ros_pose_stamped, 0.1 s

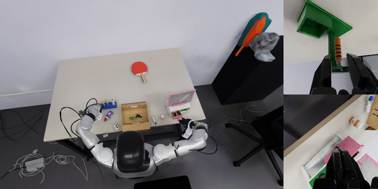R 249 -319 74, 54 46 -71, 14 78 61, 0. L 344 346 74, 20 62 -76, -95 31 1, 23. Camera -134 -40 1051, 54 -2 -84, -5 -100 -1
right_pose: {position: {x: 0.2494, y: -0.3192, z: 0.0743}, orientation: {x: 0.157, y: 0.910, z: 0.294, w: 0.245}}
right_gripper: {position: 0.0000}
left_pose: {position: {x: 0.3441, y: 0.3464, z: 0.0739}, orientation: {x: -0.549, y: 0.761, z: 0.205, w: 0.279}}
left_gripper: {position: 0.0232}

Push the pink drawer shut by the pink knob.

right_pose: {position: {x: 0.2572, y: -0.3189, z: 0.0764}, orientation: {x: 0.157, y: 0.909, z: 0.295, w: 0.248}}
left_pose: {position: {x: 0.3442, y: 0.3463, z: 0.0740}, orientation: {x: -0.549, y: 0.761, z: 0.205, w: 0.279}}
left_gripper: {position: 0.0242}
